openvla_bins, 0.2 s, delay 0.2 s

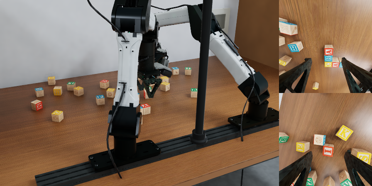R 60 -110 1447, 13 69 71, 77 38 -51, 61. L 24 -6 1188, 0 91 41, 45 37 -81, 74. Camera 548, 0 -92 -39

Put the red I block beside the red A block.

128 128 128 128 128 128 152 88 125 99 156 122 82 190
